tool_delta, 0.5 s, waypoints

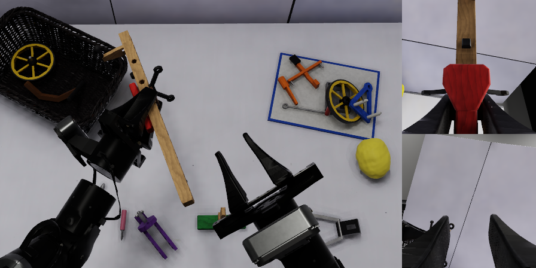R 42 555 221, -53 -33 78, 84 -31 44, 33. L -77 650 338, 50 -4 87, -17 -98 5, 25. Camera 931, 0 92 40, 100 0 0

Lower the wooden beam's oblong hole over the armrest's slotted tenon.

R532489508522521463501 L501500500500500500475
